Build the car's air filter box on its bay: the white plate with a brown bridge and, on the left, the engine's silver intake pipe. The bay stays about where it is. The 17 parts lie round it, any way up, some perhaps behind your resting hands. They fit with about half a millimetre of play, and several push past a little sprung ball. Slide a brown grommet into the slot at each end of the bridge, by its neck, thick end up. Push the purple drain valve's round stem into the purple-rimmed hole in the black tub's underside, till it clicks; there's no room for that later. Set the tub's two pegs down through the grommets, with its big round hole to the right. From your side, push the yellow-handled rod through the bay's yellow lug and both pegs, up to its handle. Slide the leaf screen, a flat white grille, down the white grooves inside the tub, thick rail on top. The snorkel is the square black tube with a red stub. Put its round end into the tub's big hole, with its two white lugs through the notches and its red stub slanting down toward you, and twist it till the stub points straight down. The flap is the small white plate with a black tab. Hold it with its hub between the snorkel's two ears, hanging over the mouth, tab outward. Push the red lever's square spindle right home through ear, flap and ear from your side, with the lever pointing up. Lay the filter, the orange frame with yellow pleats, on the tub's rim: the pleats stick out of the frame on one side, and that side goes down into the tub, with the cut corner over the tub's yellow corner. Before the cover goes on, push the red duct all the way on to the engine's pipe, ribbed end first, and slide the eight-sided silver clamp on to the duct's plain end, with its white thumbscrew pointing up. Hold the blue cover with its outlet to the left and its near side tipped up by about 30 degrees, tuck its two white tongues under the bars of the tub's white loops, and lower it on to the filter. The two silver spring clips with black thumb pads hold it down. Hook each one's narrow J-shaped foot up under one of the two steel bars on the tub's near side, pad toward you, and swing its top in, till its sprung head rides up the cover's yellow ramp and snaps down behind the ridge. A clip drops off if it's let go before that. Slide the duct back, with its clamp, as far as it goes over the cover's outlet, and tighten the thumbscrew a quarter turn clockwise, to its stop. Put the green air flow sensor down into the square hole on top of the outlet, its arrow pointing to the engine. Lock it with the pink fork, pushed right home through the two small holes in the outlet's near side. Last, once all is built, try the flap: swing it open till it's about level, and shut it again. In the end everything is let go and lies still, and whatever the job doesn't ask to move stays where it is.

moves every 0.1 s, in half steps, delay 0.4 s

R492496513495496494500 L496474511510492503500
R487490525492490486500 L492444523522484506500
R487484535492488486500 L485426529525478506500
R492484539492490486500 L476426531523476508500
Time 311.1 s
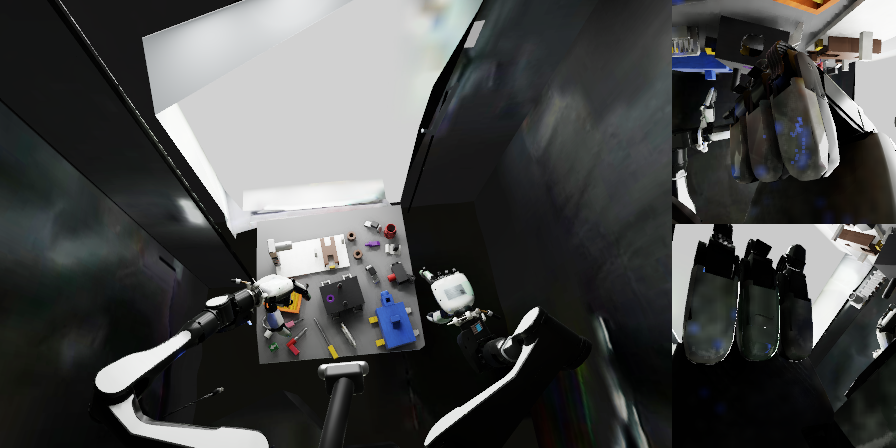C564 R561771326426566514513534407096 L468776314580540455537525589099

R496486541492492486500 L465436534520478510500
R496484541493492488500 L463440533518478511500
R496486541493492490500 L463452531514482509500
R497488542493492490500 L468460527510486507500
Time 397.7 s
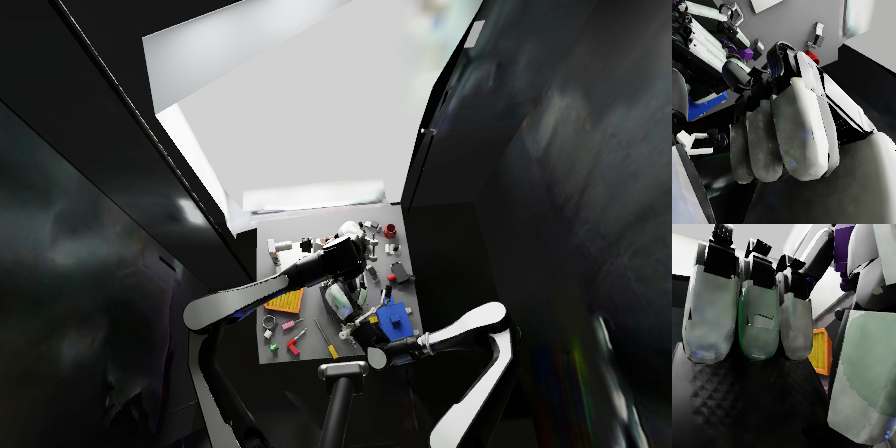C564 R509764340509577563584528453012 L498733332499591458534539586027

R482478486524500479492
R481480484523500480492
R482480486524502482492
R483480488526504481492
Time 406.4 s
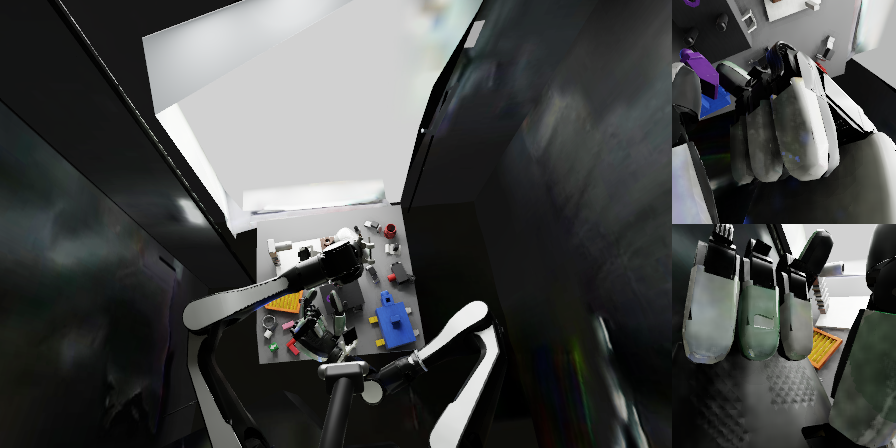C564 R488734316512514598599488490029 L497739329503589455527543586012

R508522484500480470540
R511526484500480470534
R514528482500480470521
R518530481497480470513
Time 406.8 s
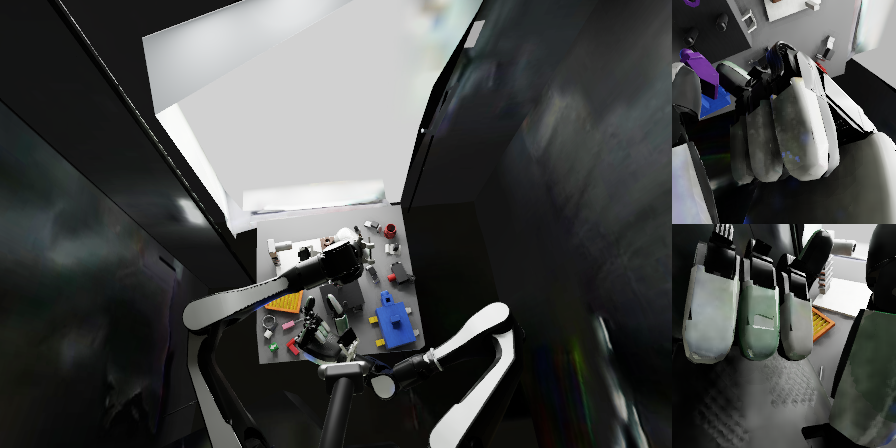C564 R486737313500511599595468504038 L497739329503589455527543586012

R522532479495480471509
R524528479494480472506 L496522495512498496492
R524524479495480474505 L493544490523496490492
R530528477491480474505 L487556482527500489492
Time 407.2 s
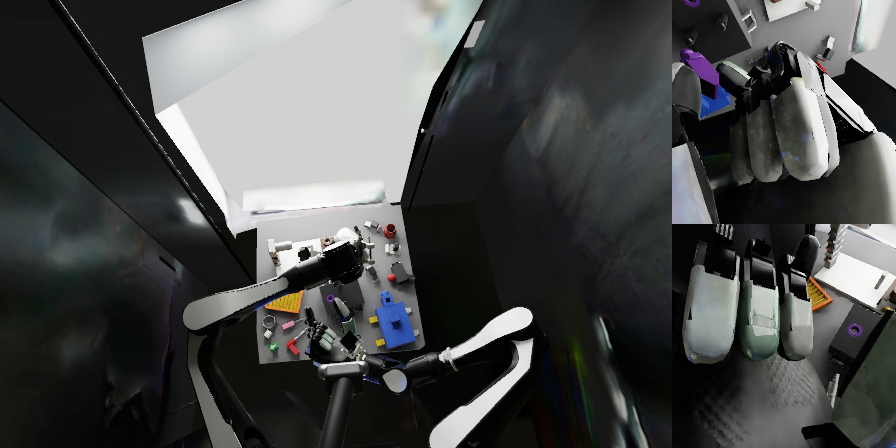C564 R488742308487512598585450517066 L497739329503589455527543586012

R535532476489480476505 L484558479527502489492
R545538476483482478500 L484556479529500488492
R552542479480484477500 L486554478526500488492
R550534477477482482500 L485554476526502491492
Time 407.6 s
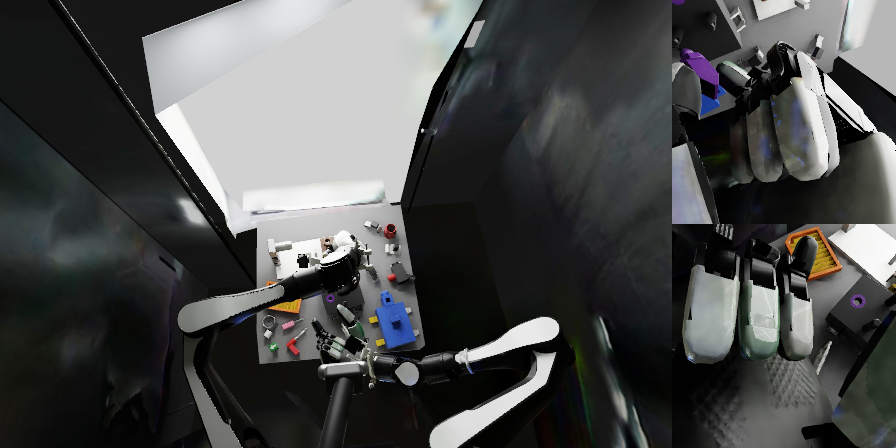C564 R491748304477518596573438530068 L497743329509593465526532591012

R546522478476480491500 L487554480526500491492
R540510487471486502500 L488552481523500490492
R538506497469490509500 L488550481520502493492
R527502502469494516500 L488548487519500496492
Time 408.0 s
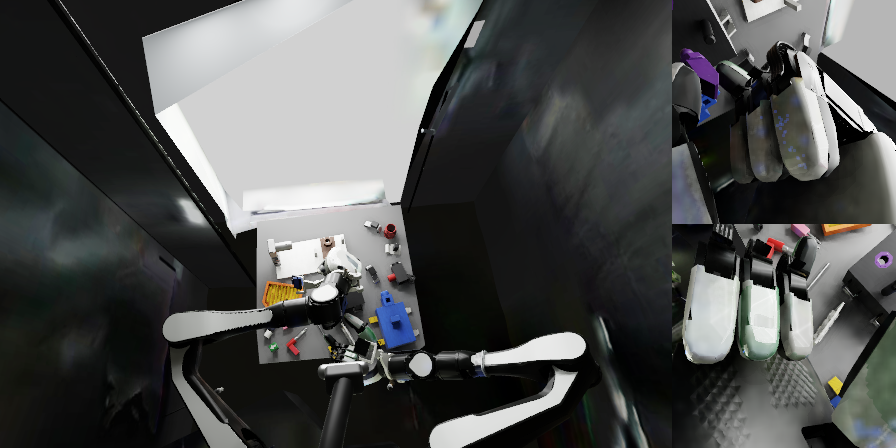C564 R498755298467533588558434547069 L495753326518597484526511596012

R518500507468496521500 L488548491518500494492
R512500516471500525500 L494552495518500494492
R510500523475500527500 L495554496518500494492
R512502529476504528500 L498536497510500497492
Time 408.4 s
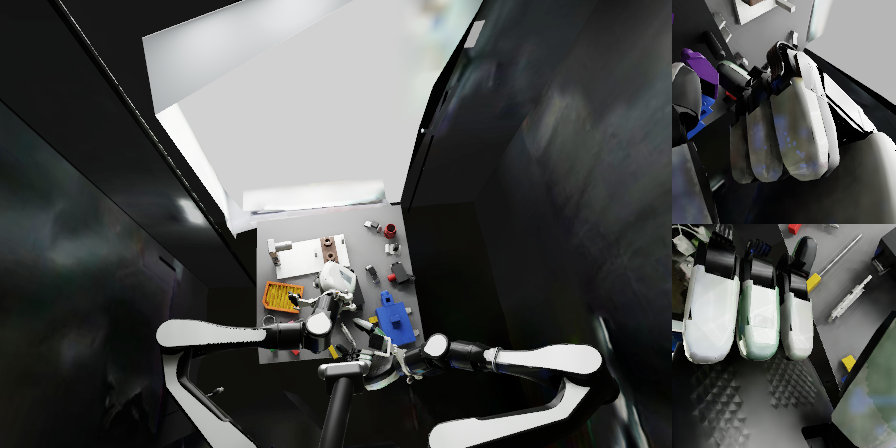C564 R504756295456547577554445564069 L493762325526597501524492597012

R511502532479508528500 L499514496
R514506535479512528500
R514508535482512529500 L503496500
R518514537485516529500
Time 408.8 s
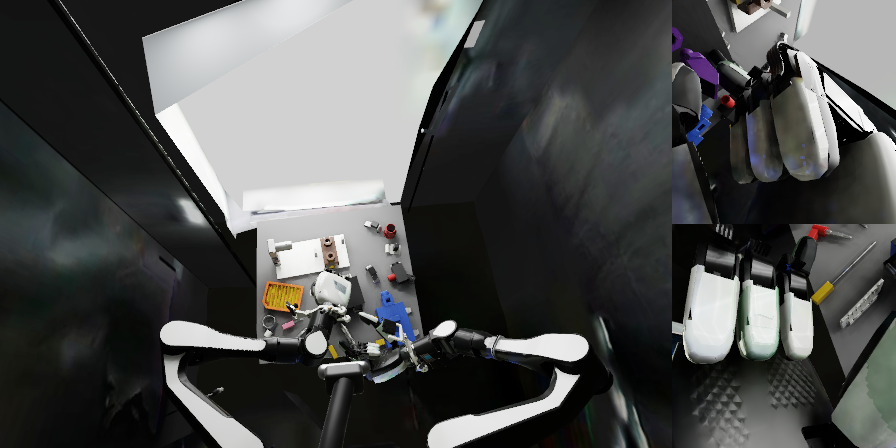C564 R507755298447550568561467572069 L492771325531594514522479595012

R517516532488516527500
R510514520490510517500
R508514514493508510500
R511514512494508509500
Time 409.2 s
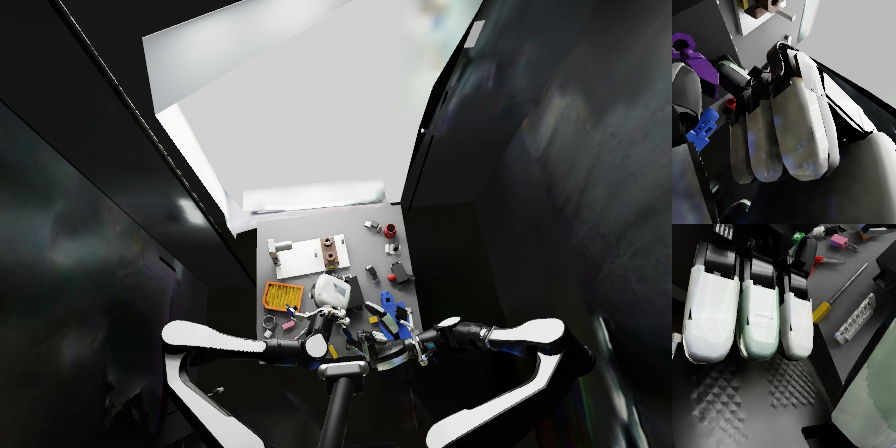C564 R510755307442545568573490568069 L492772324530594514522479595012

R511516512496508508500
R509514508496506508500
R508512507495506506500
R508510507496504505500
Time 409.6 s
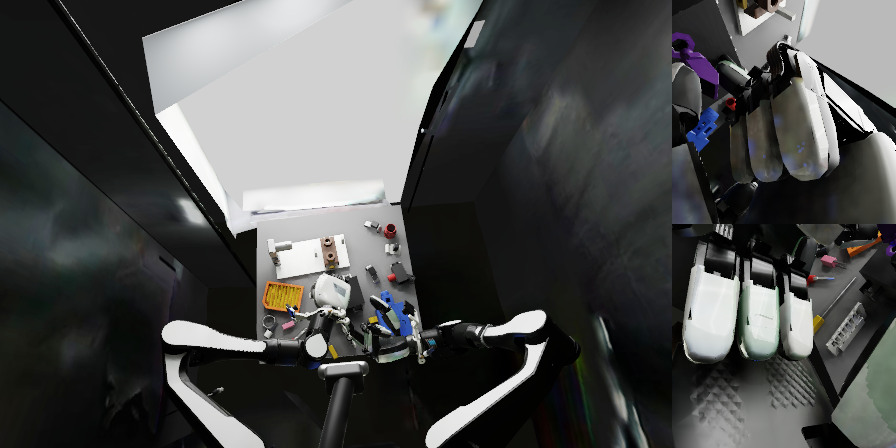C564 R513757311443543570578500563069 L492772324530594514522478595012

R508510507499504506500
R504506505
hold
R499498498
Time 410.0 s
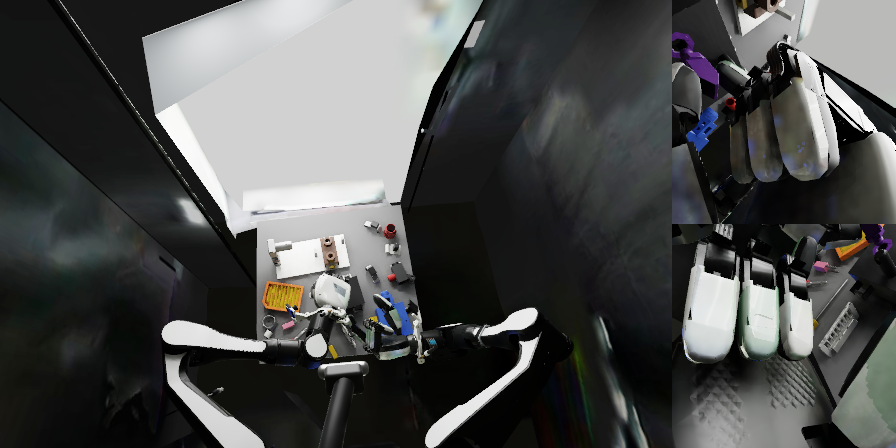C564 R514759313445542572580504560069 L492772324530594514522478595012

hold
hold
hold
hold
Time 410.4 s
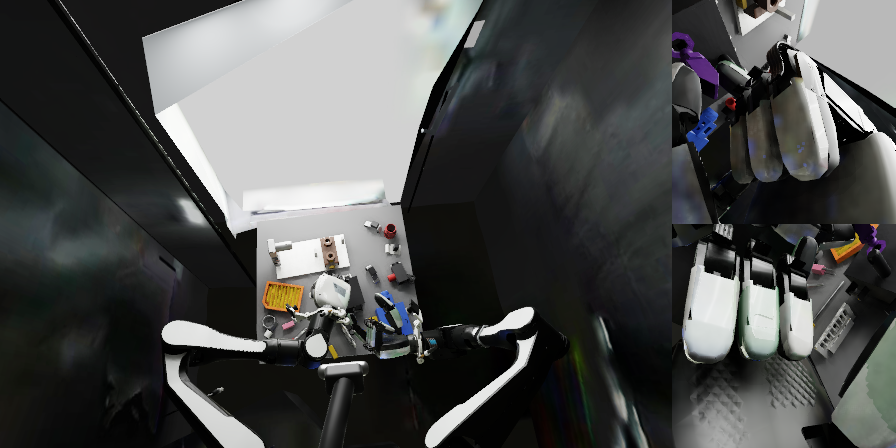C564 R515760314445541573581506558069 L492772324530594514522478595012

L501506502
L501512502501498502492
L502514499
L502510499
L500502500
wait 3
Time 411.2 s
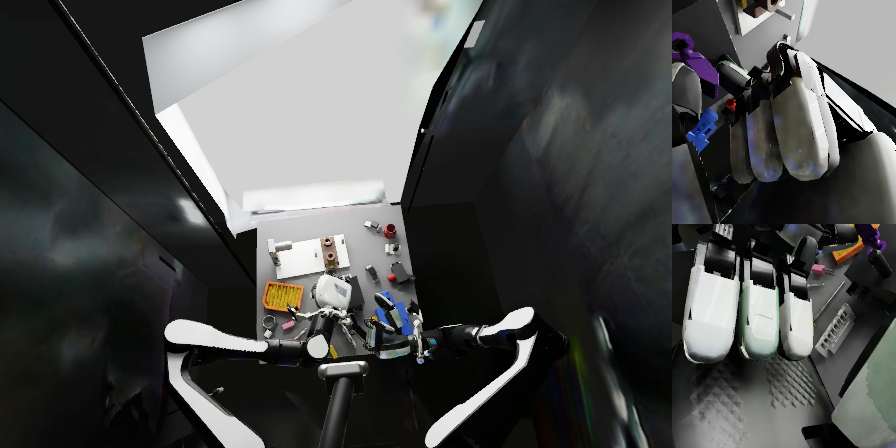C564 R515760314445541573581506558069 L492773324530594515522478595012

hold
L495498504
L492496509500498503492
L493496508
L498500504
hold
L499502498
L500502497
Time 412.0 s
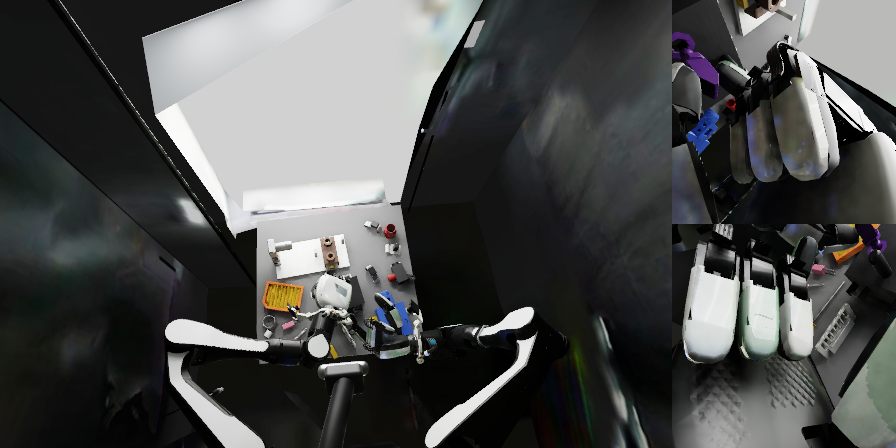C564 R515760314445541573581506558069 L492773325529594515522478595012

hold
hold
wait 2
L500500497
L501500494500502500492
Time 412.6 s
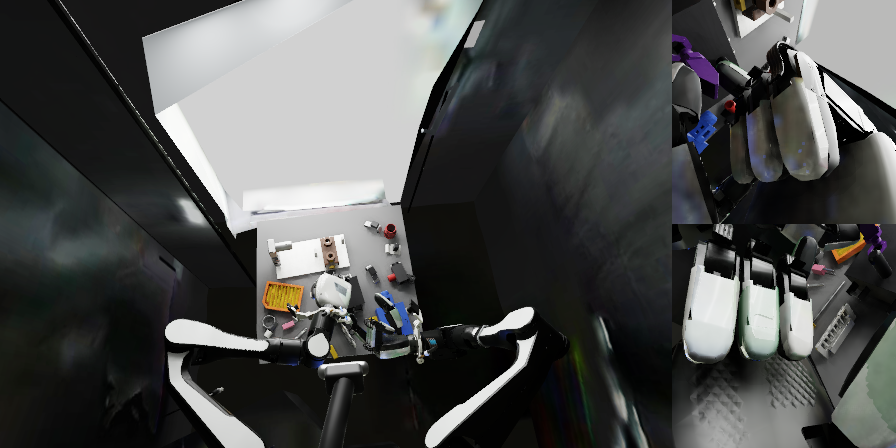C564 R515760314445541573581506558069 L492773325529594515522478595012

hold
hold
L503500500
hold
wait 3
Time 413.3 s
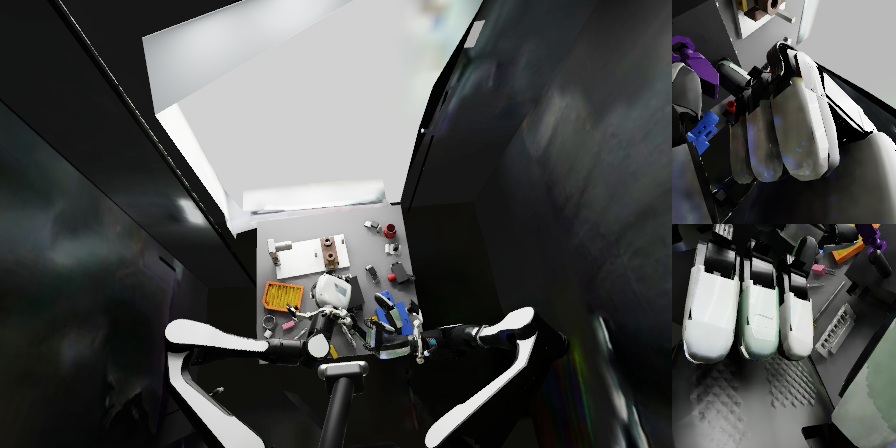C564 R515760314445541573581506558069 L492773325529594515522478595012

hold
L501498502
L500496503
hold
hold
L499502498
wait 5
L500506500
L502512499497500502493
L500514497
L498512501
L501510502
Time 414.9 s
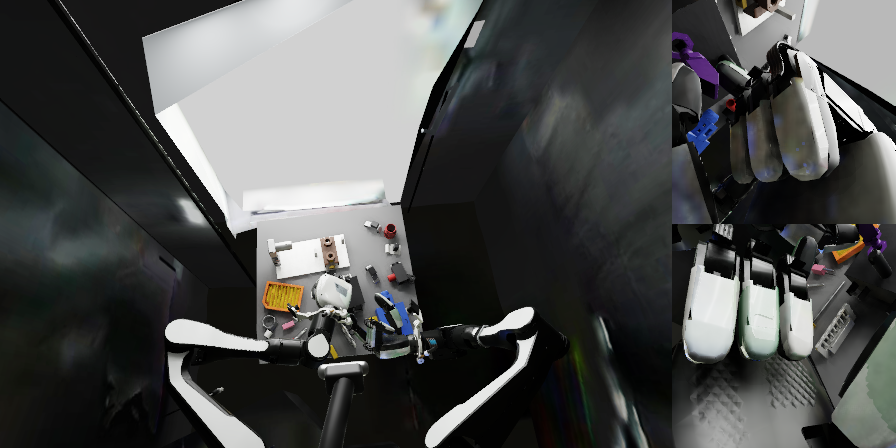C564 R515760314445541573581506558069 L492773325529594515523478595012

L502508503
L502504503
L502500503502500499493
hold
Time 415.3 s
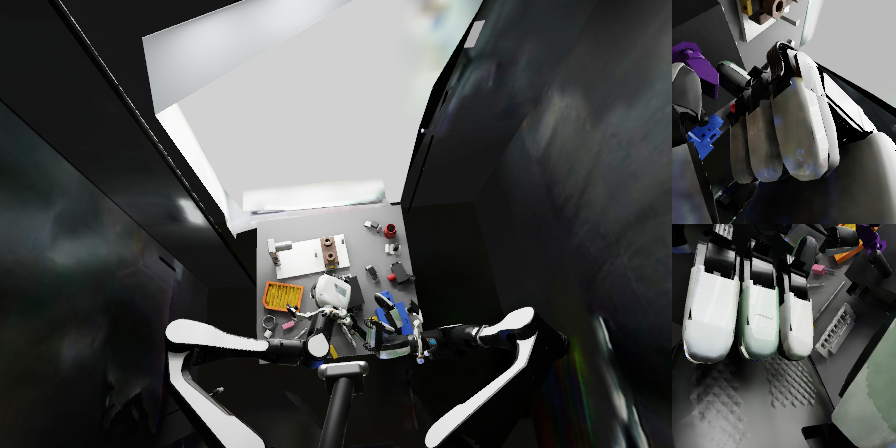C564 R515760314445541573581506558069 L491775325528595514523479595012

hold
hold
hold
L500506500
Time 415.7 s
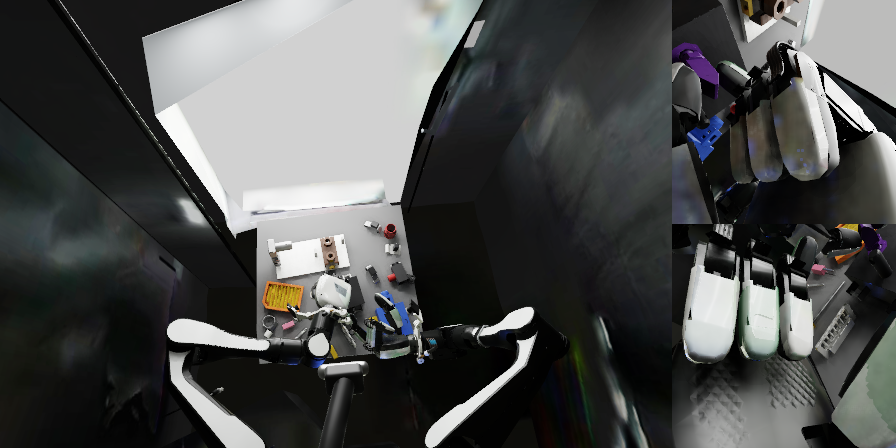C564 R515760314445541573581506558069 L491775325528595514522479595012

L500512503501500502493
L500516503
L498512501
L499510498
L500508497
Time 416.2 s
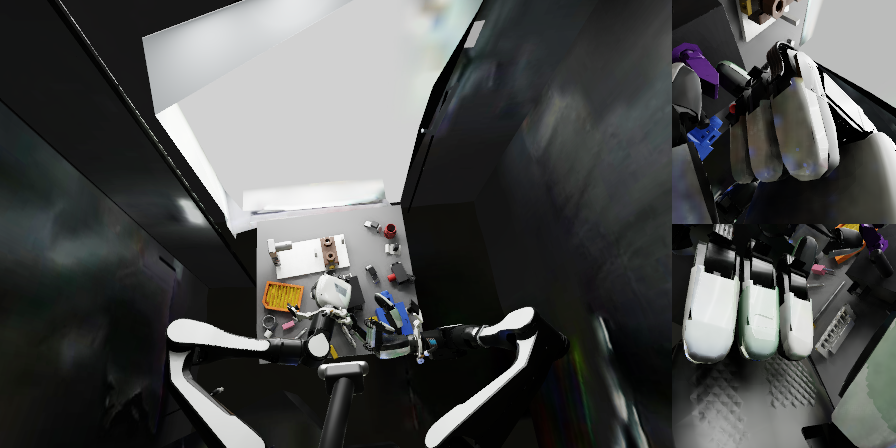C564 R515760314445541573581506558069 L492776325528595515523478595012

L500506500
L500502500
hold
hold
